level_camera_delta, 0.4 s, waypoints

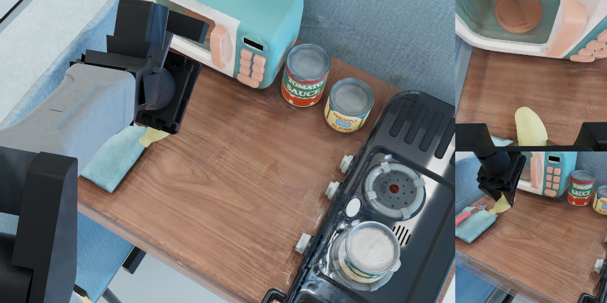R -92 768 392, 20 87 45, 92 -1 -38, 30. Camera 823, 0 91 41, 100 0 0

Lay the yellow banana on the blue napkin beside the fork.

R443489474499520501485
